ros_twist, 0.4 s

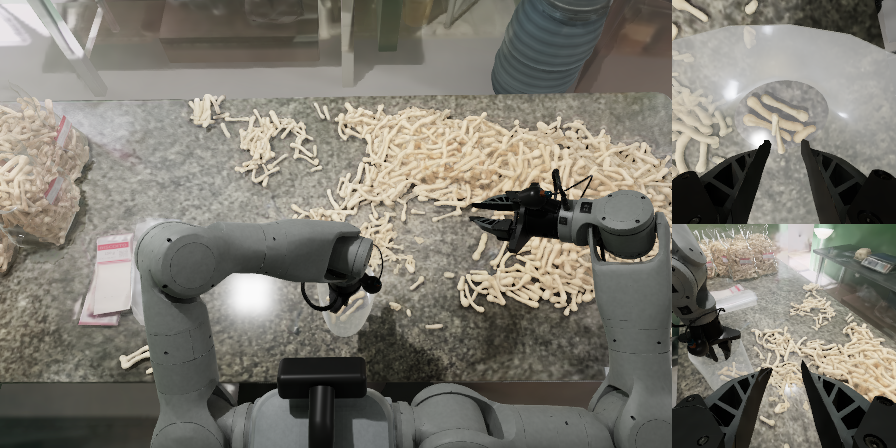R 398 -294 371, 38 75 -54, 89 -45 0, 32. L 312 -38 120, -1 -1 -100, -94 35 1, 32. Camera -23 -37 1195, 44 2 -90, 0 -100 -2

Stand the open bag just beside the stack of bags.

right_twist: {linear: {x: 0.000, y: 0.000, z: 0.000}, angular: {x: 0.00, y: 0.00, z: 0.00}}
right_gripper: {position: 0.033}
left_twist: {linear: {x: 0.014, y: -0.003, z: 0.194}, angular: {x: -0.24, y: 0.10, z: 0.02}}
left_gripper: {position: 0.033}
